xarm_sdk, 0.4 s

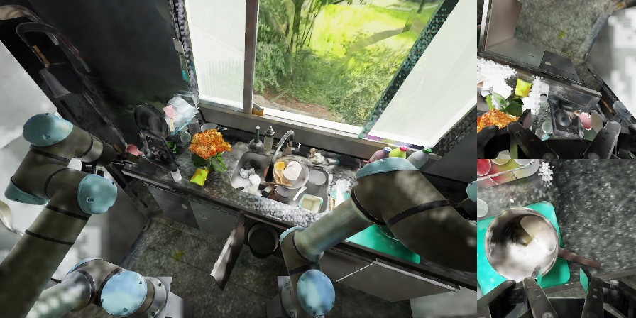R 231 -890 205, 3 3 -100, -56 -83 -4, 62. L 372 364 400, 43 0 -90, -2 100 0, 88. Camera -92 -57 959, 66 0 -75, 0 -100 0
right.set_servo_cartesian([231.1, -890.1, 205.4, -177.7, -0.4, -34.2])
right.set_gripper_position(599)
left.set_servo_cartesian([372.2, 364.3, 400.0, -179.9, 25.6, -179.0])
left.set_gripper_position(849)

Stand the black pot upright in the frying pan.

finish()
